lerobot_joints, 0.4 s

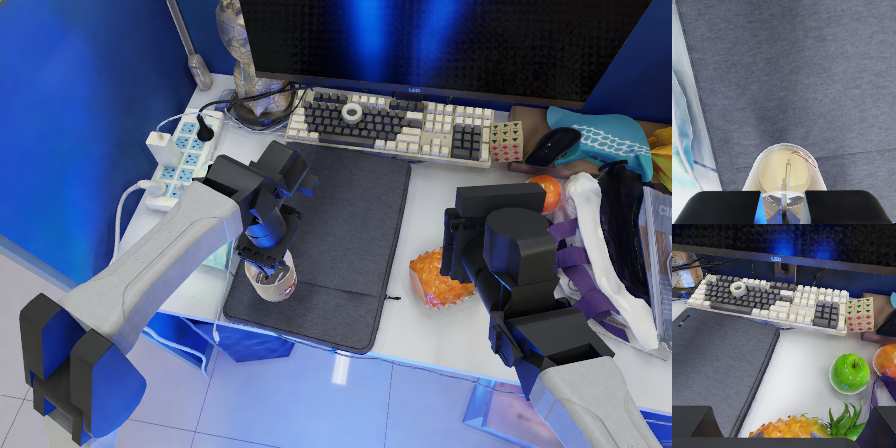R joints 22 99 79 -12 6 4, 466 -132 185, 83 21 -52, 25 -97 0, 39. L joints -19 128 118 -71 -3 -8, 406 163 90, 16 -1 -99, -18 -98 -2, 3. Camera 159 -20 763, 47 12 -88, 20 -98 -2
{"right_j1.pos": 22.1, "right_j2.pos": 98.9, "right_j3.pos": 79.2, "right_j4.pos": -11.7, "right_j5.pos": 6.3, "right_j6.pos": 3.8, "right_grip.pos": 53, "left_j1.pos": -19.3, "left_j2.pos": 128.3, "left_j3.pos": 118.0, "left_j4.pos": -70.8, "left_j5.pos": -2.7, "left_j6.pos": -8.4, "left_grip.pos": 4}

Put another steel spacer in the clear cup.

{"right_j1.pos": 22.1, "right_j2.pos": 98.9, "right_j3.pos": 79.2, "right_j4.pos": -11.7, "right_j5.pos": 6.3, "right_j6.pos": 3.8, "right_grip.pos": 53, "left_j1.pos": -19.0, "left_j2.pos": 129.2, "left_j3.pos": 117.6, "left_j4.pos": -69.7, "left_j5.pos": -1.5, "left_j6.pos": -8.3, "left_grip.pos": 0}
